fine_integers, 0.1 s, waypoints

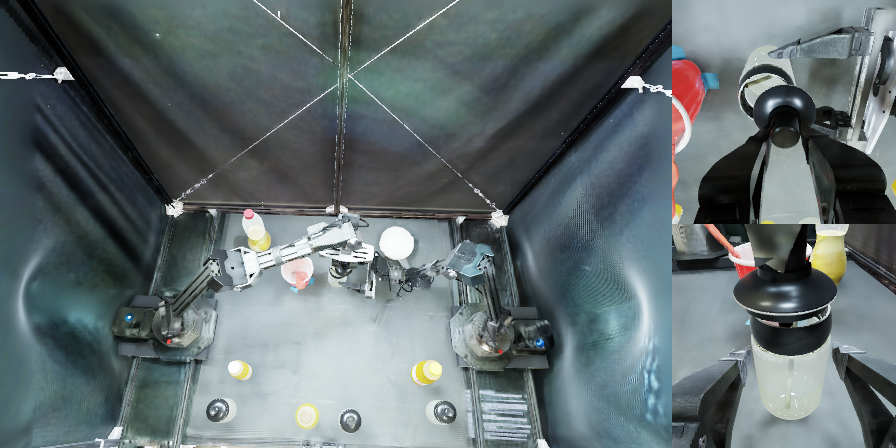R 179 -25 70, 9 99 -12, 100 -9 0, 62. L 170 -26 153, -1 2 -100, -8 -100 -2, 22. Camera -221 8 1250, 44 -1 -90, 3 -100 2
17949,-2534,6960,-13685,-12509,-12132,6153,17003,-2615,15336,-31237,1218,175,2165

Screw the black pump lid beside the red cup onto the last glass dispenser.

17832,-2875,6149,-13924,-12664,-11875,4686,17046,-2640,15251,-31287,1139,151,0
